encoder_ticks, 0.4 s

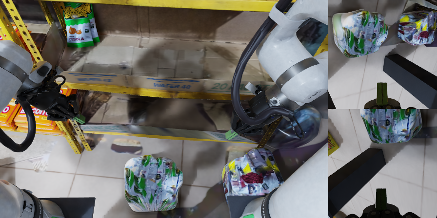R joints 28 6 -35 -163 61 134 -52, 262 -241 555, -14 60 -79, -21 -79 -57, 1. L joints -33 5 37 -160 -64 136 56, 315 237 572, -5 -59 -81, 17 -80 57, 0. Camera -113 -15 1230, 58 -2 -82, -2 -100 1
2365,2118,1655,189,2738,3570,1453,1,1676,2103,2474,227,1325,3599,2682,0

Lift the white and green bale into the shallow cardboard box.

2356,2268,1732,222,2954,3555,1304,0,1686,2258,2409,271,1148,3563,2791,0
